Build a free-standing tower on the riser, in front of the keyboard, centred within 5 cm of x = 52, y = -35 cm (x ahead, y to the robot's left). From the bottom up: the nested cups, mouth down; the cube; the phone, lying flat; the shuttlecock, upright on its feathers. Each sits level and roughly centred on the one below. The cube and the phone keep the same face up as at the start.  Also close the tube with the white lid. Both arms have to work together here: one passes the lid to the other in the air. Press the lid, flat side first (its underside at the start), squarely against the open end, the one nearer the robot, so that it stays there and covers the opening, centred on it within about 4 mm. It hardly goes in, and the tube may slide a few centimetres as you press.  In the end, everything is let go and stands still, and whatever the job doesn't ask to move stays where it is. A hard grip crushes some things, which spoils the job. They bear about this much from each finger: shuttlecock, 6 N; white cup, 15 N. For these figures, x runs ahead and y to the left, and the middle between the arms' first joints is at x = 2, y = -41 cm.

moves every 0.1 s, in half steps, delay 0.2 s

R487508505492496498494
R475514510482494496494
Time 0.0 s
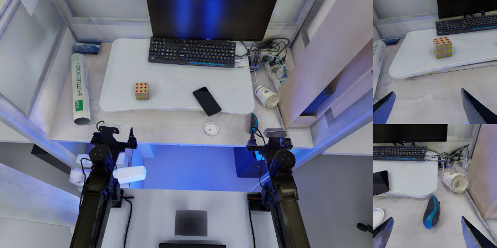C563 R577700348494524597600501505088 L437700349508524597600503491088

R457518519473490491500
R445518526468490488500
R428528533457486488500
R421534539449484486500
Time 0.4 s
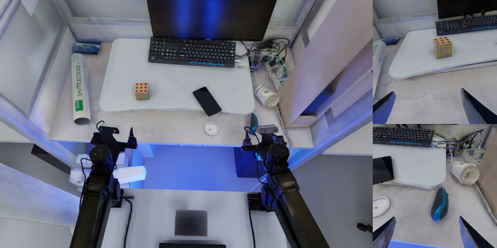C563 R571706349489540591599498513082 L437700349508524597600503491088

R413538540445482484500
R412544537444482483500
R413552531440482481500
R412552528439480483500
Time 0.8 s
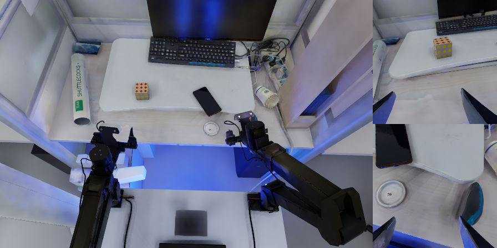C563 R553714357485574566596494528082 L437700349508524597600503491088

R421548519443482485500
R433544514447484485500
R450534506459488488500
R464526500469490491500
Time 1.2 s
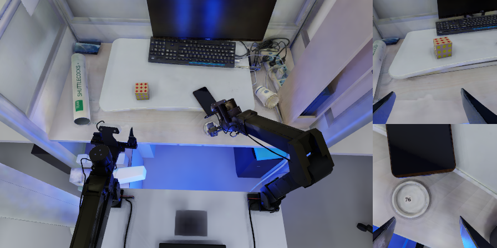C563 R539722363487592538592497540082 L437700349508524597600503491088

R484512496480494495500
R496504494490496497500
R501500494
R502500496
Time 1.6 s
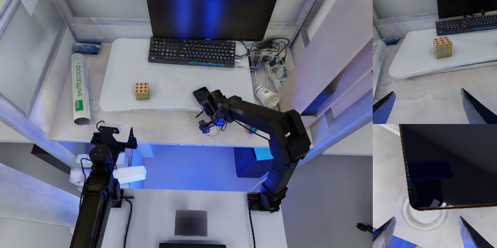C563 R532726364489597520590501544082 L437700349508524597600503491088

R502500496
R502500496
hold
hold
hold
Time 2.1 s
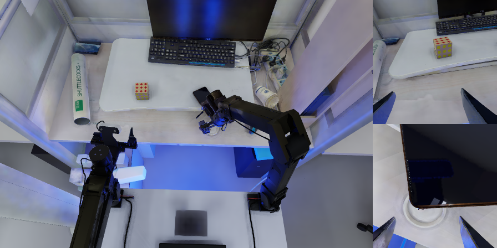C563 R533726363490598520589501545082 L437700349508524597600503491088

hold
R497504501
R495510502
R492518503
R492522503
R492524503
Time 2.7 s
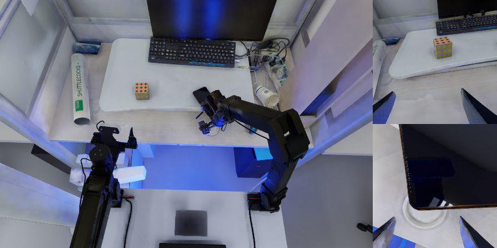C563 R532728364490598519589501545082 L437700349508524597600503491088

R495526502
R495522502
R497518501
R499510502
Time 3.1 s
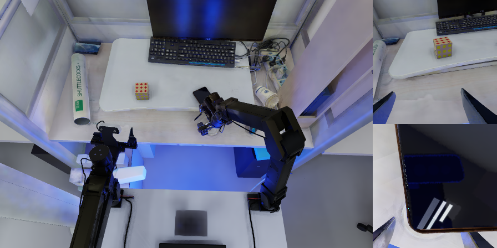C563 R531732364490598519589501546082 L437700349508524597600503491088

R499506502
hold
hold
hold
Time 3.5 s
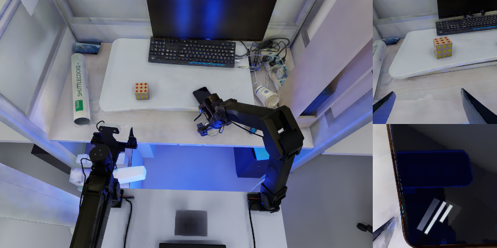C563 R531733364489598519589501545082 L437700349508524597600503491088

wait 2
R501502498501500498468
R501500498501500498468
R502500501501500498480
R502500501500500500485
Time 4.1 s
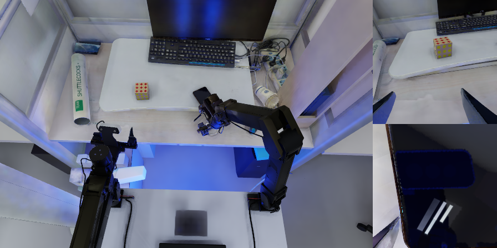C563 R531733364490598519589501545068 L437700349508524597600503491088

R502500501500500500485
R502500501500500500485
R504490493 L512498504497500492500
R504478487 L524496505494498481500
R504454478 L541486512490496466500
R502438474 L550476516488492456500
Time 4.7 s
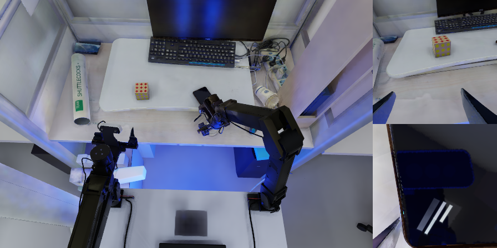C563 R531733363490598520589500545066 L439702349510526596599500490088

R501424476504500504490 L565472521484490443500
R497416483508498511490 L573472525481488435500
R487416498517496520490 L576470527479486429500
R479424507521492526490 L579470526479486429500
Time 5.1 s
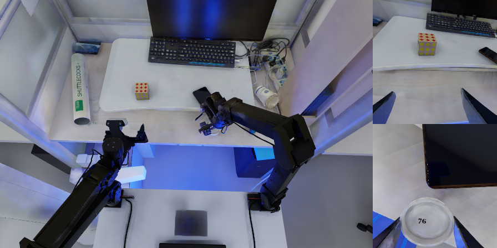C563 R532719359487596523589501546066 L453700352518535592595468493088

R470438521529488537490 L581472525479488429500
R463450531536486545490 L581472525477488429500
R456454539542486550490 L583472526477488429500
R452450543545486554490 L586472525477490429500
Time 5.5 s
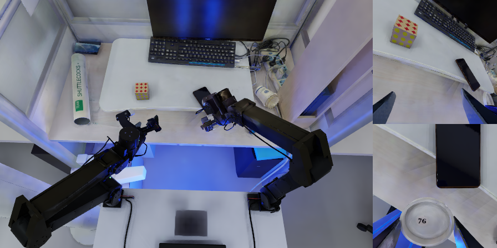C563 R528708362468587537586510550066 L469697356528540587574433507088

R451446545547484554490 L590474522477492429500
R452442543547484554490 L590472522476492428500
R453438541548484553490 L590470522476492428500
R453438541548484553490 L590470522477494429500
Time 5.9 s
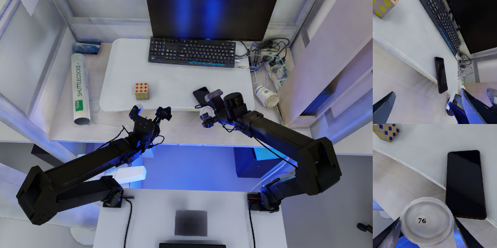C563 R522704368445566551579521558066 L483694360538539584544413521088

R458444535543486548490 L581472520479494434500
R465444530539488544490 L572472518481494439500
R474450521531490536490 L554476513486496453500
R479458514524492528490 L542480510489496463500
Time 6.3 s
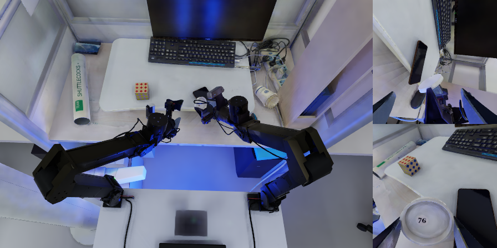C563 R514696376425529559566526571066 L500690365550533580502407537088

R487472507516494517490 L524484505495498479500
R493480501509496509490 L510488503498500490500
R496486498505496503490 L502490501
R496490498 L502492501
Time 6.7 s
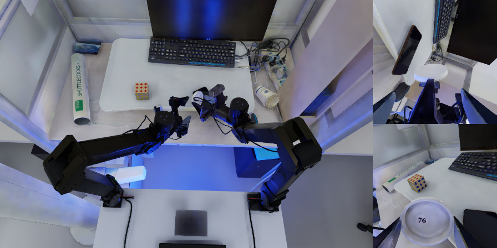C563 R512692378421515560561526575066 L506689366553529579488410541088

R496492498 L502492501
R498490499 L502492501
R498490499 L502494501
R499492502 L500496500
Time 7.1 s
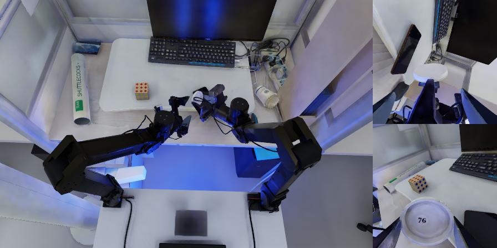C563 R512692378421515559561526575066 L506689366554529579487410541088

R499494502
hold
hold
hold
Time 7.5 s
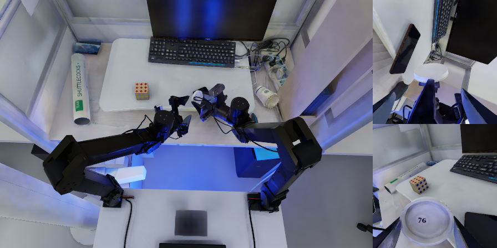C563 R512691378420514559560526576066 L506688366554528579487410541088

L507502508
L514502516501502498500
L522506524
L525510530501504498500
L530512535
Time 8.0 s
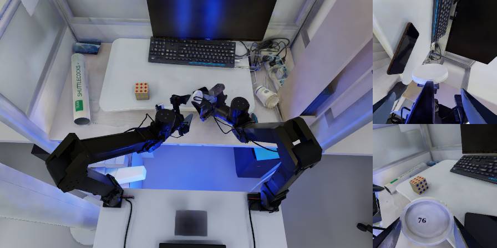C563 R512691378420514559560525576066 L508688369555528579486410541088

L531512537503504499500
L527510531
L519508525
L512504517
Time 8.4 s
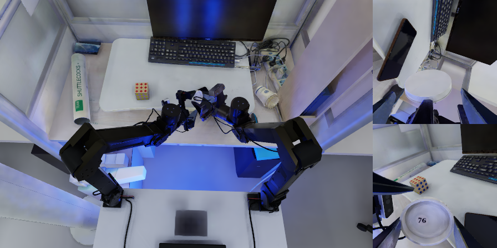C563 R512691378420514559560525576066 L513691375556527578486410541088

L507504513
L504504506
L501504503
hold
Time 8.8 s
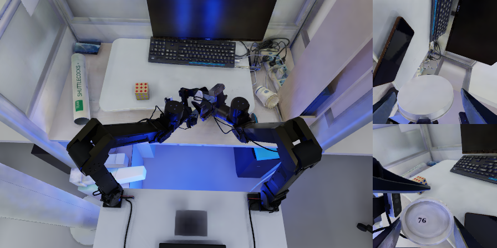C563 R512691378420514559560525576066 L515691378557526578486410541088

hold
hold
L502502501500500500462
L502502501500500500462
L500500500500500500475
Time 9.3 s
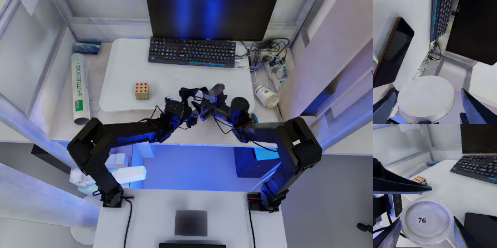C563 R512691378420514559560525576066 L515691378557526578486410541081

L500502500500500500485
L500502500500500500485
L501500498500500500485
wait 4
R498500499500500500515
R498500499500500500515
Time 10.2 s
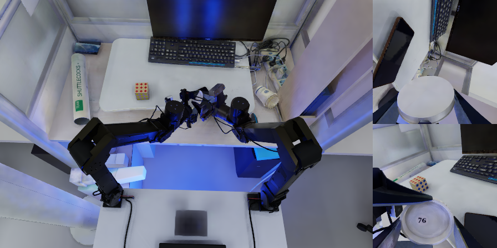C563 R512691378420514559560525576066 L515691378557526578486410540066

R500500500500500500511
hold
hold
hold
